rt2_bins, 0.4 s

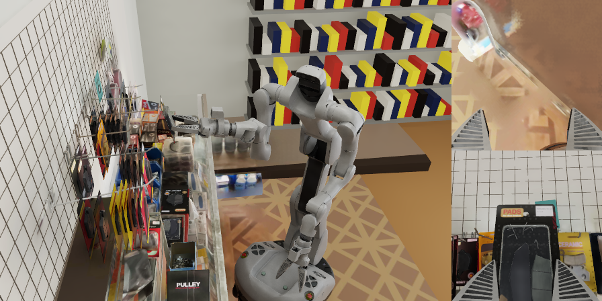R 590 -318 584, 73 -65 22, -66 -75 1, 80. L 437 241 -181, 49 3 -87, 3 -100 -2, 119. Base. Camera 1579 792 1446, -63 -53 -56, -64 77 0

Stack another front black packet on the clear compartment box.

0 122 144 117 122 130 145 100 128 128 128 128 128 128 2 128 128 128
